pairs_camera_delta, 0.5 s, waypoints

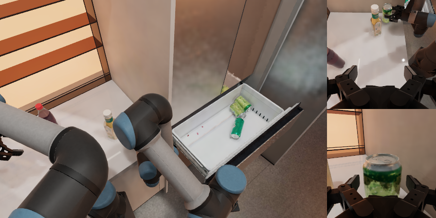R -127 84 1164, -21 -67 72, 98 -16 13, 84. L -532 126 803, 49 20 85, 62 61 -50, 85. Camera 1312, 0 -63 -78

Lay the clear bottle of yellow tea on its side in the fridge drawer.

R: position x=+4 y=-3 z=-72 rotation rx=-2.0 ry=-0.5 rz=-1.2 grip=+1 | L: position x=+0 y=+0 z=+0
